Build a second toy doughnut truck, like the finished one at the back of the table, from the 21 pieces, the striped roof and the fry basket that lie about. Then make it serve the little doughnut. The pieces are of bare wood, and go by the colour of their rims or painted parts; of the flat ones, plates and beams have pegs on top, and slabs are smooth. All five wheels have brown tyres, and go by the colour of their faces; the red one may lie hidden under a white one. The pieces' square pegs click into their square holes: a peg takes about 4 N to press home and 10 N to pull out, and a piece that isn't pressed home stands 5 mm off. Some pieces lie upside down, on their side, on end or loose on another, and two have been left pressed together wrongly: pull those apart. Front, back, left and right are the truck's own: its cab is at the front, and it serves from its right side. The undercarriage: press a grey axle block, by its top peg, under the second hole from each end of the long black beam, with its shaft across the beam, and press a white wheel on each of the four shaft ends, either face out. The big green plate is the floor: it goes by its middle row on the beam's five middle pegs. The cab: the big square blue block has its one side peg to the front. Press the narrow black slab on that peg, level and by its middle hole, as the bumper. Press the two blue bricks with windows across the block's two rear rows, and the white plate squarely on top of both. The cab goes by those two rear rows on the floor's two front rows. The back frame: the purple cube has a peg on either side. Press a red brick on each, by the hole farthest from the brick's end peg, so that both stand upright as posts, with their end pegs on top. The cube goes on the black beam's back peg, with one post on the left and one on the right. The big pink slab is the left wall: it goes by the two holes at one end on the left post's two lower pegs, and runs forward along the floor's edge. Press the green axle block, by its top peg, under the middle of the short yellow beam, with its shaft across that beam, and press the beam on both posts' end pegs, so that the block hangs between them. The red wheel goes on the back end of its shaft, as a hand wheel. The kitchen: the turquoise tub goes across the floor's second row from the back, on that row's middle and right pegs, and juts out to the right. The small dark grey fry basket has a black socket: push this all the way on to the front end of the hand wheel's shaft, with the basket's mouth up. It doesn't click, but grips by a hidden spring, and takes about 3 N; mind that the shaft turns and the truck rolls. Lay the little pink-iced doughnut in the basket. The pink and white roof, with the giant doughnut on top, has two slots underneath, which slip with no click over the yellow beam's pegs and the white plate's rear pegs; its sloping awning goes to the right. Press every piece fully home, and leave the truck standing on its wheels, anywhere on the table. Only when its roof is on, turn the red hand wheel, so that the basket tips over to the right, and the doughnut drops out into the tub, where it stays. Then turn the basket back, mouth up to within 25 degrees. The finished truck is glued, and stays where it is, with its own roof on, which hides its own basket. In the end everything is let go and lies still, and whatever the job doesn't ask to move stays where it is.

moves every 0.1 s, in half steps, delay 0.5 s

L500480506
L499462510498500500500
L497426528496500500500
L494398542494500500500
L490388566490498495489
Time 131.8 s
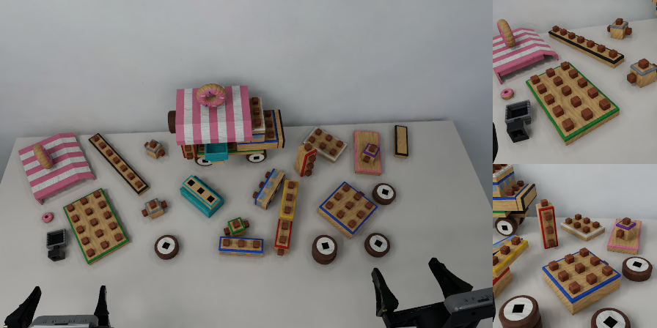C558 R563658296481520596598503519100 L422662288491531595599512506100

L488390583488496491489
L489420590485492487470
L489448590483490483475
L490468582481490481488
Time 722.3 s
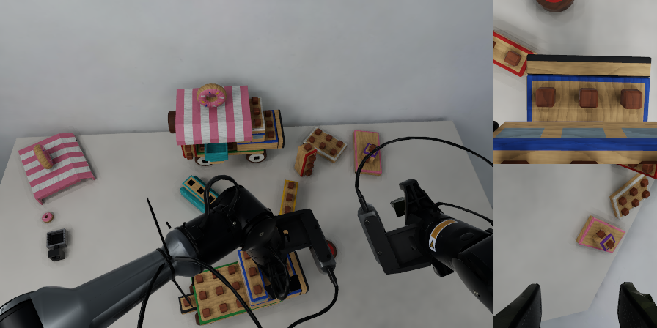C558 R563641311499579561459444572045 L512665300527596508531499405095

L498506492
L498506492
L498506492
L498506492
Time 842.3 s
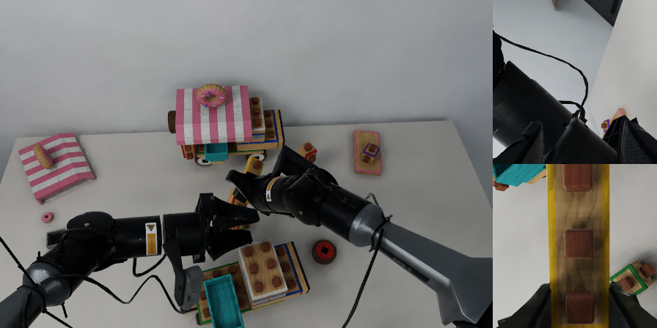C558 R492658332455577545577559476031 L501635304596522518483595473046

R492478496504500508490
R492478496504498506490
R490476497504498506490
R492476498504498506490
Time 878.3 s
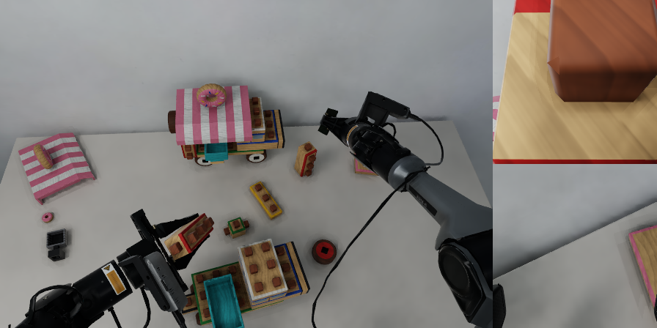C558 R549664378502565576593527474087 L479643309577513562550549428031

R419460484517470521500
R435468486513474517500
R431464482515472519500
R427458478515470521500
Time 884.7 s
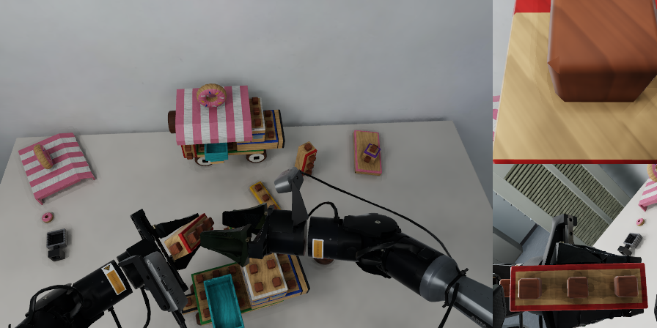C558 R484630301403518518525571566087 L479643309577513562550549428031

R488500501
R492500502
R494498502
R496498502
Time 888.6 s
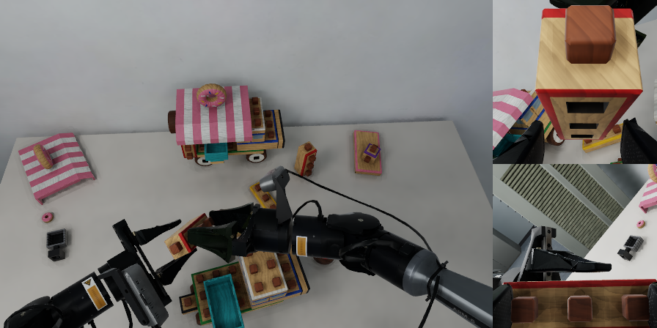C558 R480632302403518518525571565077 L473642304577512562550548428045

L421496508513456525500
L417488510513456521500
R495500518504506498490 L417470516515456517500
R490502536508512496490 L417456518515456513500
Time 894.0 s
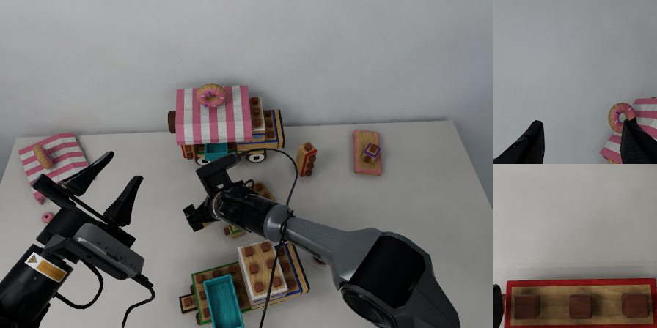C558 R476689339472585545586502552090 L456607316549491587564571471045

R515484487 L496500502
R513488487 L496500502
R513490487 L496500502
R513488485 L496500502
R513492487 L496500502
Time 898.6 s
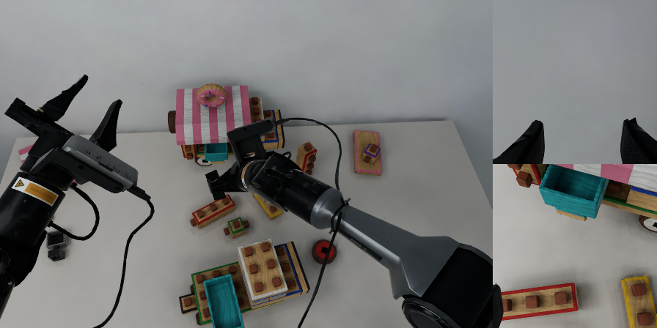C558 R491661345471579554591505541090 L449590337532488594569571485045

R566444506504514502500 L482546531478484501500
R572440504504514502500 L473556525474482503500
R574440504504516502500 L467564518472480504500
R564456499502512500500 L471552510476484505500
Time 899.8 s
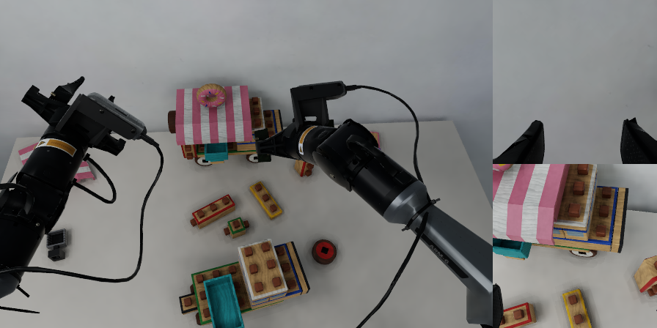C558 R514635349476571566596510525090 L435612352501525597574565482045

R514504495 L555566525470508496500
R512504497 L557572517466508498500
R512504497 L556576507464510498500
R512504497 L548566501470510498500
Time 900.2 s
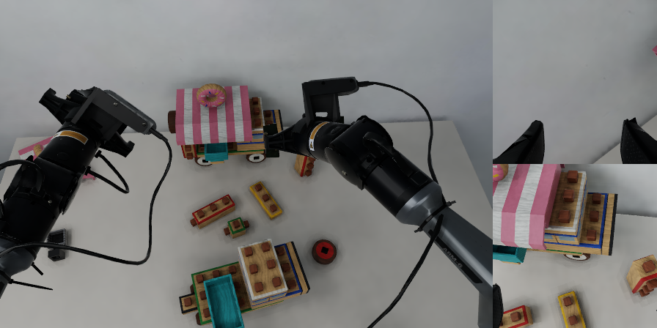C558 R516633349476570567597510524090 L438621357501540592575560473045

R512504497 L550564493468510498500
R512504497 L555566489466512500500
R512504497 L549558489470512500500
R510504497 L551560483470514498500
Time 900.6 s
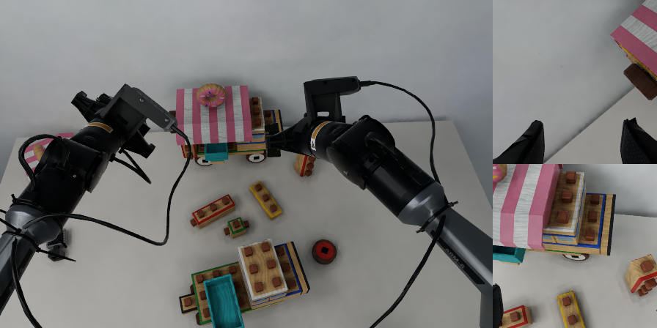C558 R516633349476570567597510524090 L446633360504556582576552461045

R508502496 L557562477468516498500
R504502498 L553552477472514499500
L558552471470516498500
L560554467468518496500
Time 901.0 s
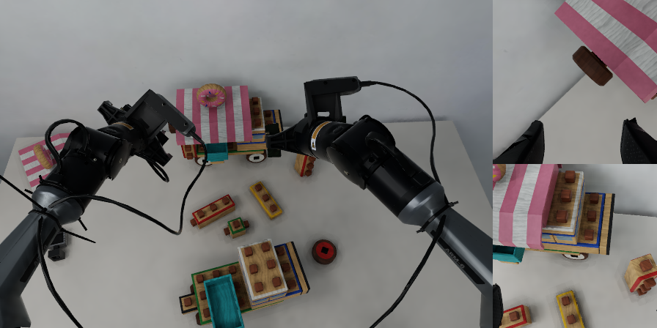C558 R517633349477571566597510523090 L453645359508572569574542447045

L554546471472518497500
L558546465472520497500
L564548461470522496500
L556538465474520497500
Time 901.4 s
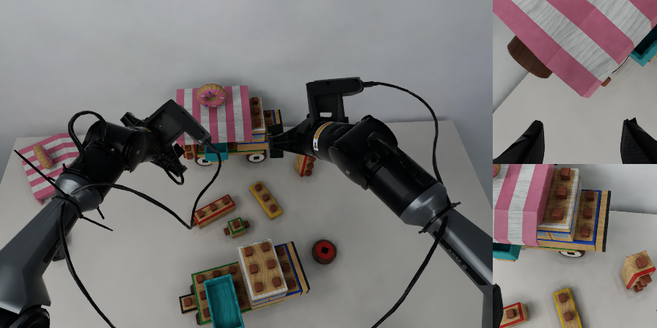C558 R517633348477571566597510523090 L460653355512581557571533438045

L558546465474520497500
L558552465474522495500
L560556465474522495500
L555564475478518497500
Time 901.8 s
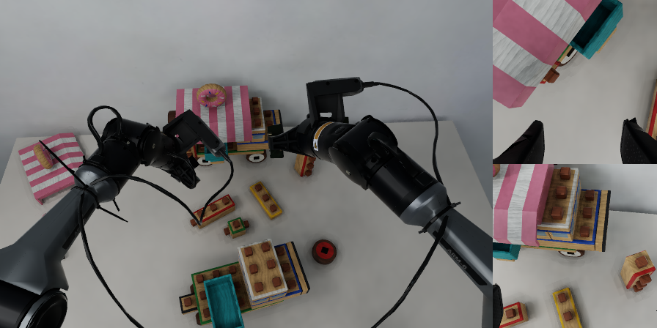C558 R517634348477571566597510523090 L469662350518590539566518427045

L547566484484514501500
L537560490490510501500
L530552494492510502500
L522530497498506500500
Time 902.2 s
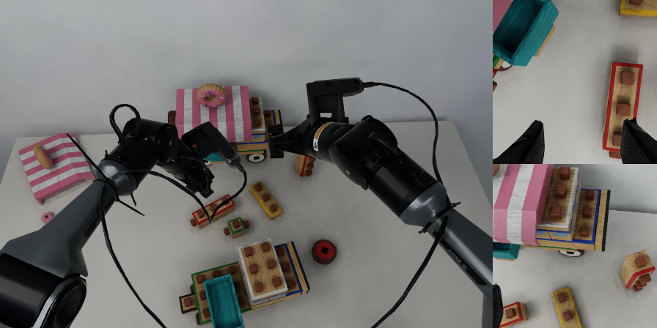C558 R517634348477572566597509523090 L475670345523594525560507420045

L522524501
L520520503502506498500
L520522501
L518524499
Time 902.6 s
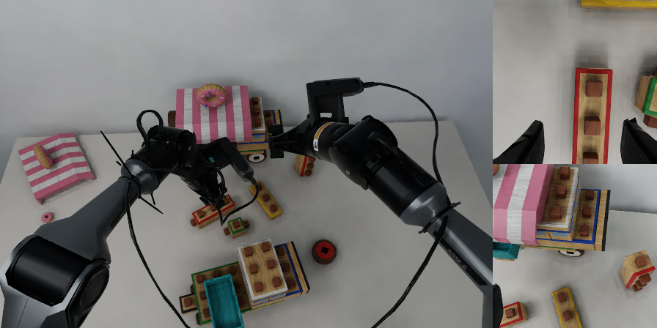C558 R517634348477572566597509523090 L480680343522596515556500417045

L518520499
L516514499
L514516499
L512520497
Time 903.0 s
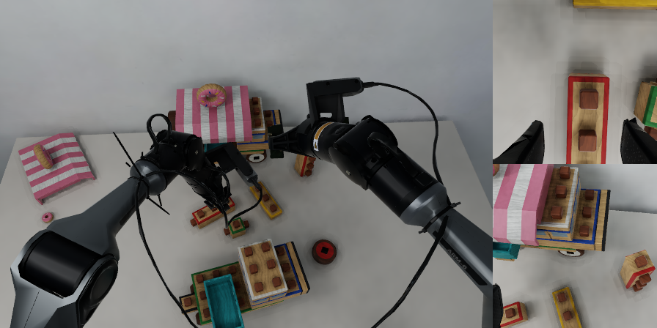C558 R517634348477572566597509523090 L482684343522597514555499417045

L512522497
L512516495
L512512495
L510508493
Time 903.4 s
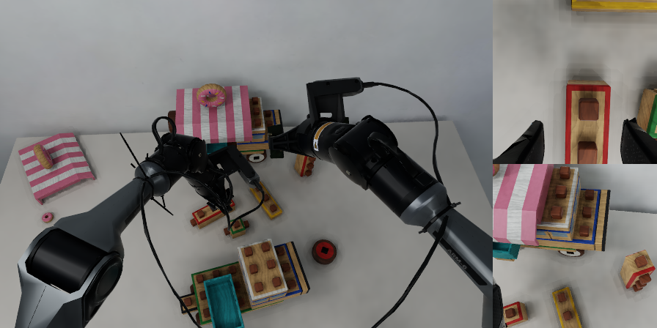C558 R517634348477572566597509523090 L483686344522596515555500417045

L510506493
L510506495
L510506495
L508506494
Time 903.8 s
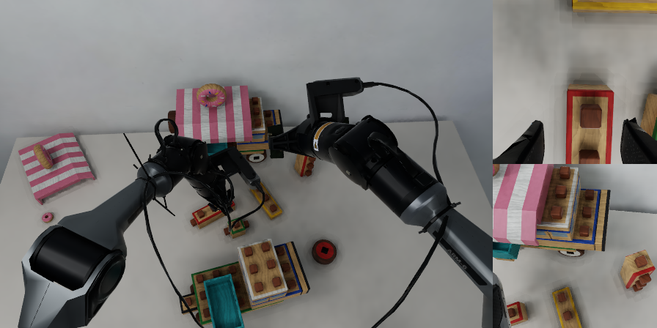C558 R517634348477572566597509523090 L483688344522596515555500417045

L510506495
L508506494
L510506495
L508506494
L508506494
L510506495
L508506494
L508506494
L510506495
L508506494
L508506494
L508506494
L508506494
L508506494
L508504494
L506502496
L504500498
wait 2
R510508509500508498495 L502504500
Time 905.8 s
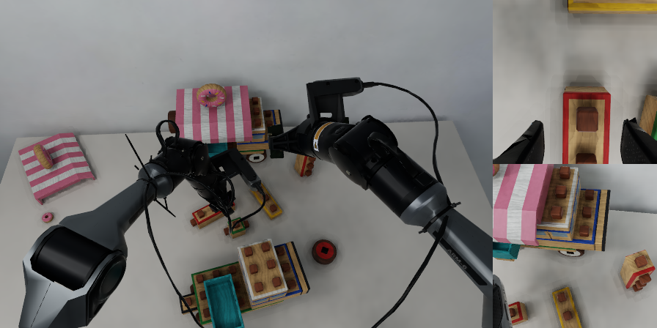C558 R517634348477572566597509523090 L484689344523596515554500416045

R521516517498514496495 L504510502
R540530530498524496485 L506520504
R554546543496532496488 L508528504498500500500
R544544536496528496494 L506524502
R546546539496530496486 L506522504
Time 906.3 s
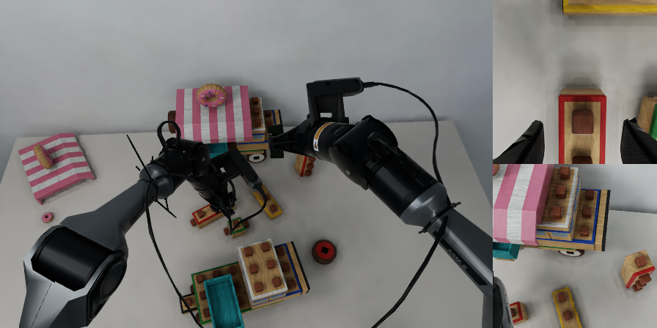C558 R518634349478571566597509523089 L484689344523596515554500416045

R552548539498532498486 L508520506
R548542535498530498493 L506516506
R554548537500530498490 L506514504
R556550539502532496490 L506512504
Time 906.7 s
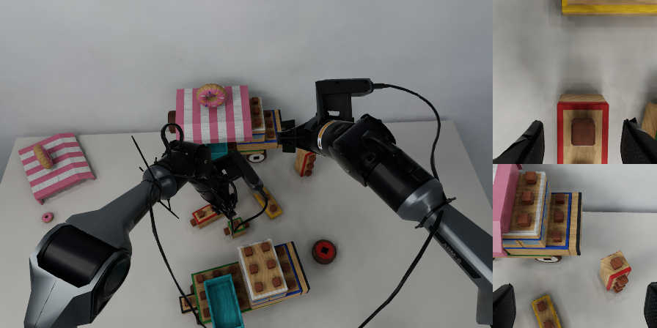C558 R525638354489572568599507509075 L485693344523596513554499416045

R552548535502530496495 L506512504
R552550535504528498500 L504510502
R554554535504528498500 L504508502
R554556535504526498500 L504506502
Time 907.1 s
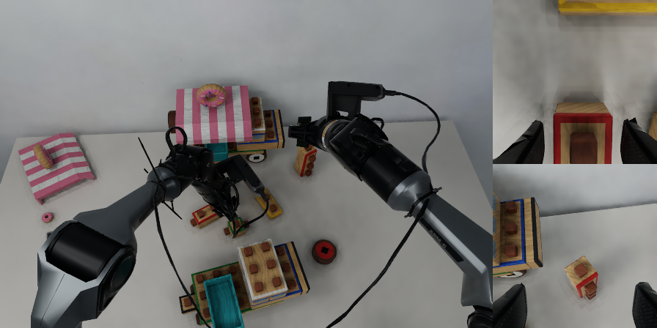C558 R533644359502573568600505493057 L486696344523596513554499416045

R554562531504526498500 L502504502
R555566529504524498500
R551564527504524498500
R551568523504522498500 L502498502500502500460
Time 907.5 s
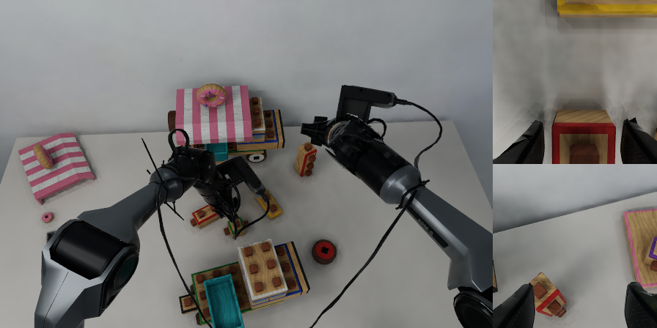C558 R543652364516572568597501476053 L486698345523596514554499416045

R549572517502520498500 L502498502500502500460
R547572515502518500500 L502498502500500500469
R548574511502518500500 L502498502500500500470
R548576509502518500500 L500498502500500500470
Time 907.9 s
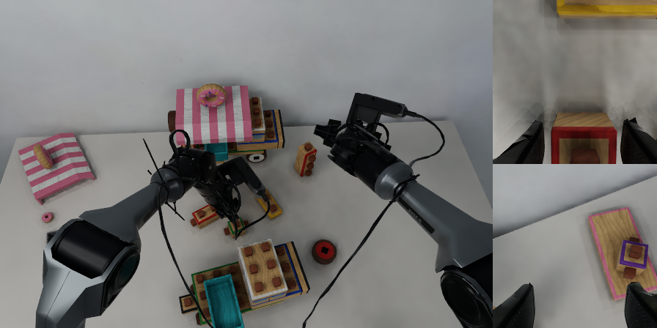C558 R553661369527570565592500462053 L487698345523596514554499416045

R538562506502514500500
R530552510502510500500
R521546511502506502500
R515536515 L502488502
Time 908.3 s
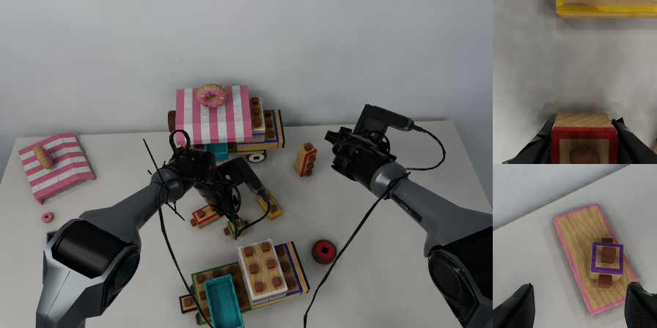C558 R563673371537569562587498450053 L487698345523596513554499416031

R511532515 L502478502
R503522510 L494452492
R498514508 L487430483
R496506506 L472420468
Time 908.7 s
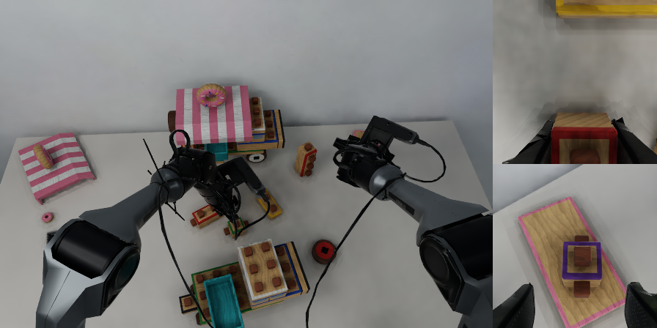C558 R568680372540568561584499446053 L487698345523596513554499416031

R496504506 L460418458500496500490
R496504506 L451428447
R496504506 L445438441498492502490
R496504506 L443442437498492502490
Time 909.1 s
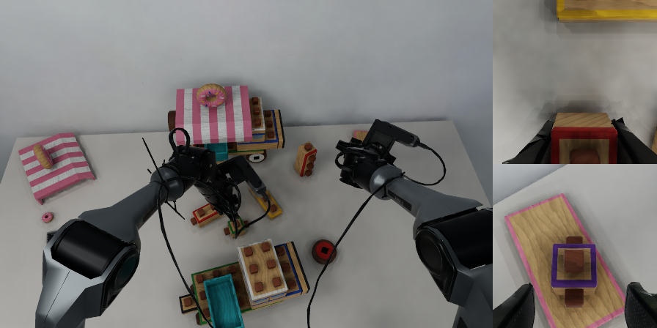C558 R569684373541569560584499445053 L487693344524596513553499415031

R496504506 L445444435498492500490
R496504506 L458460454500494502490
R496504506 L465462450498488496490
R498504506 L469460438494482492490
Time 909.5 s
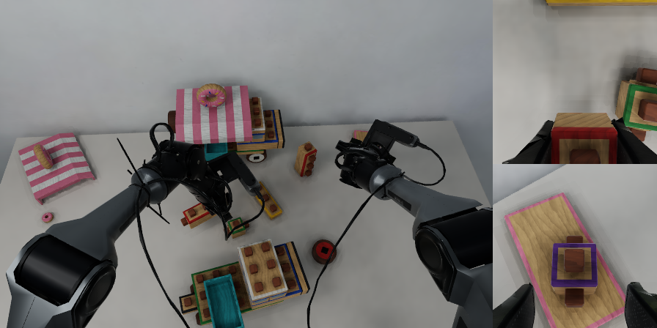C558 R569684373541569560584499445053 L482683337524596514554499416031

R498502504 L469458434493478488490
L485458439491472481490
L501460444487466475490
L514466455484462471490
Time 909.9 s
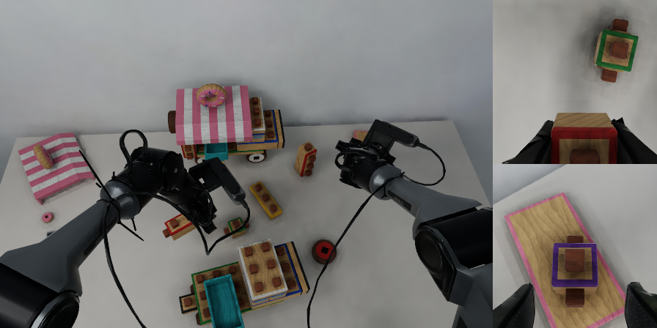C558 R569684373540569560584499445053 L476676328524596514556498417031

L522468465482462469490
L525468473482462469490
L527466477482462469490
L527464477482462467490
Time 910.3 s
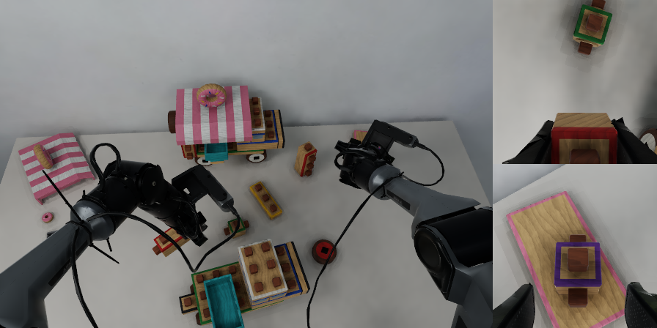C558 R569685373540569560584499445053 L473670319530594514566490425031

L527464481480462467490
L527462483480462467490
L527460487480462467490
L525458487480464469490
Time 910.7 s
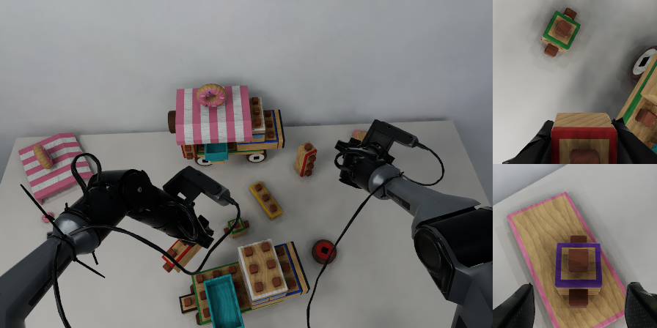C558 R569684373540569560584499445053 L478665314543590512576472441031

L523458491480464469490
L522456493480464467490
L520456493480464467490
L518454495478464467490
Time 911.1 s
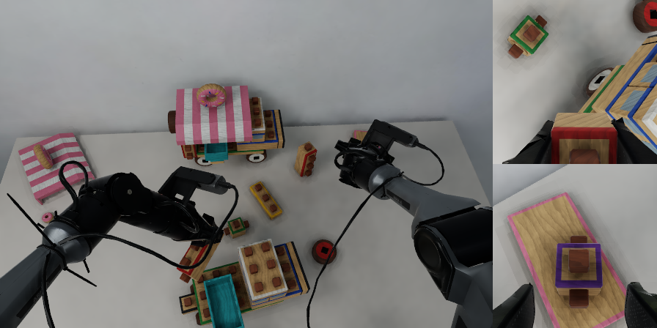C558 R569684373540569560584499445053 L484660311555583512579453461031

L518452495478464467490
L516450497476466467490
L516450497476468467490
L512450499476468467490
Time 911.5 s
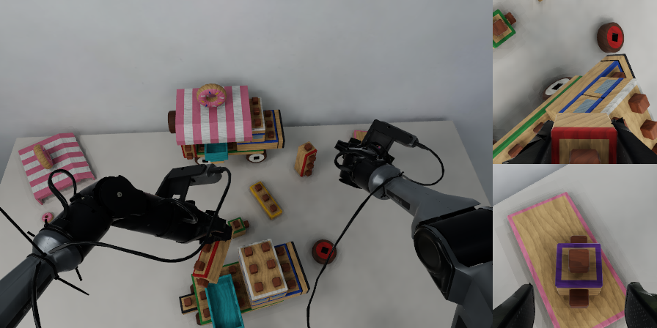C558 R569684373540569560584499445053 L489654309567573514574435485031

L512450497476468467490
L510448499476470465490
L508448500474470465490
L506446500474472465490
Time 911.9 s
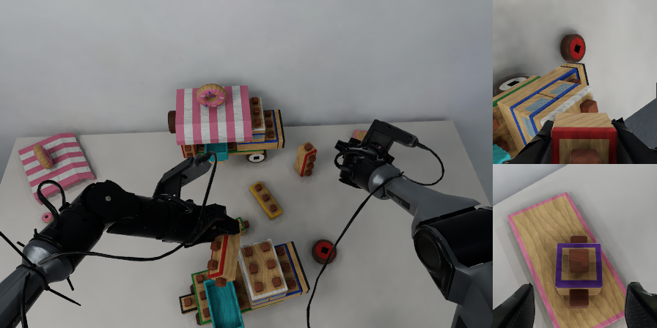C558 R569684373540569560584499445053 L492648308575564517564424504031

L504446500474472465490
L502446502474472465490
L500446502472472464490
L497454510472474466490
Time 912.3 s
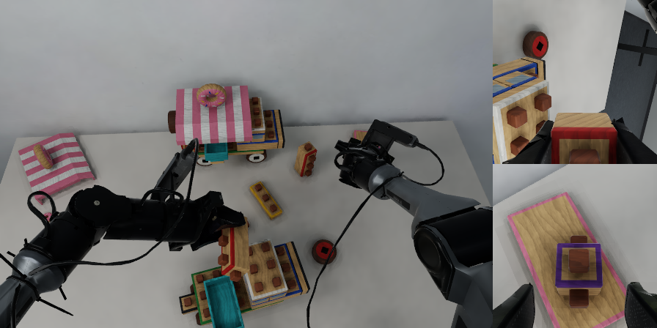C558 R569684373540569560584499445053 L495641308582553521548416525031

L495462516470474466490
L494486538467472472490
L493508554465470476490
L493536564469474488490
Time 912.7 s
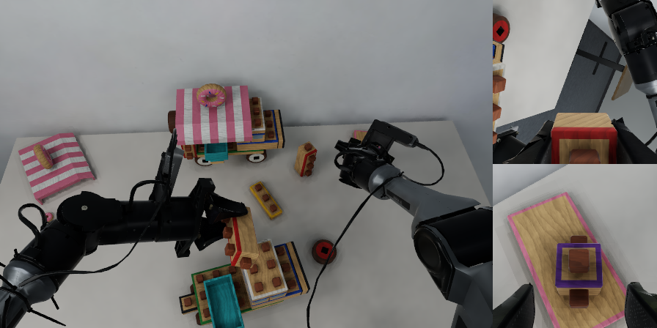C558 R569684373540569560584499445053 L496633308588540527525414546031

L493554564474480497490
L493554556480484503490
L496532542490488501490
L496522534494492502490
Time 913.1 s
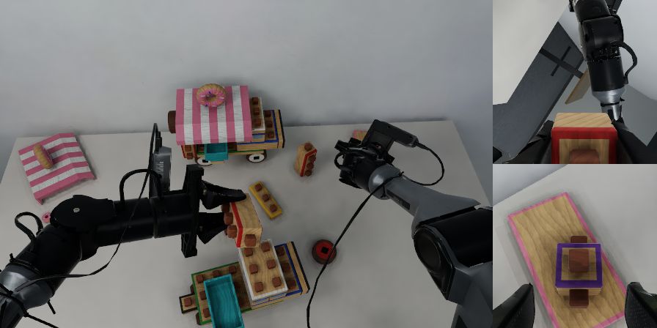C558 R569684373540569560584499445053 L496630313588533533507420560031

L496520530494494502490
L497518526496494502490
L497516524496494502490
L497512520
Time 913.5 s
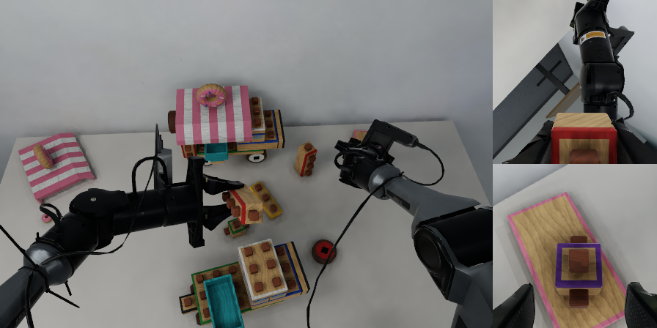C558 R569684373540569560584499445053 L496640322585538537501429570031

L497504514
L497502512498498500490
L497502514
L497506516
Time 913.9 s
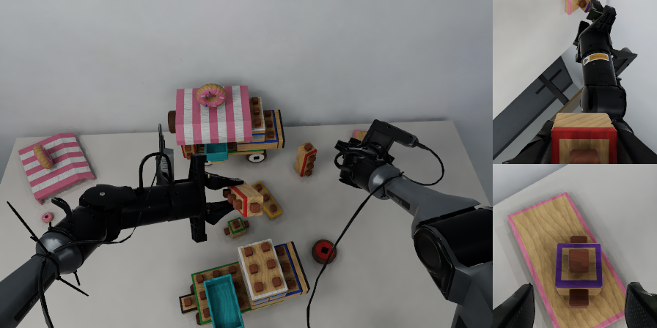C558 R569684373540569560584499445053 L495645325583541538500432573031

L495508516498498500490
L495504512
L495496510
L498492508
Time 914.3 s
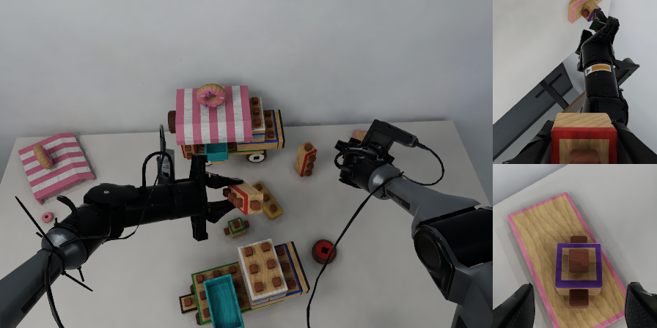C558 R569684373540569560584499445053 L495647327582542538500433574031

L498490508
L498490506
L498492506
L498492506
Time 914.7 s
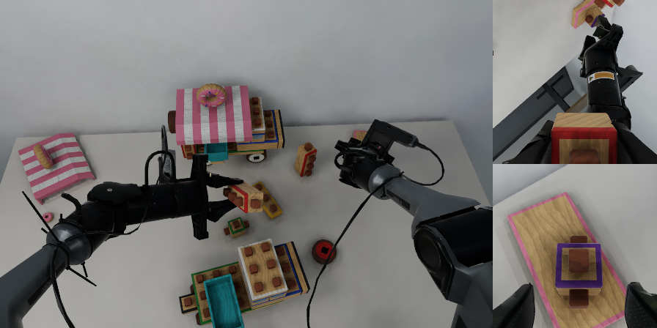C558 R569684373540569560584499445053 L495649328582544538500434575031

L498492506
L498492506
L498492506
L498492506
L498492506
L498494504
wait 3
R502504504
R506508506
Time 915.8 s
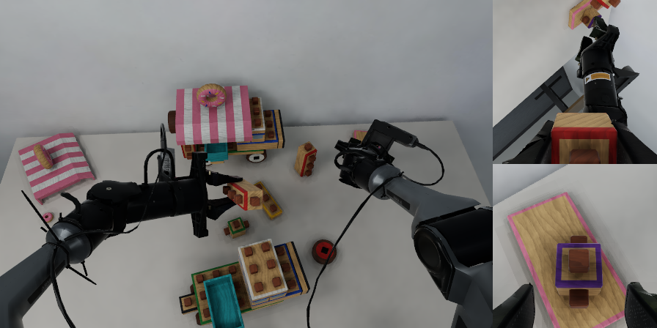C558 R569684373540569560584499445053 L495648329582543539499434575031

R509516515500502500500
R511522519
R513524521
R513524521500502502500
R511520519
R509518517
R505512510
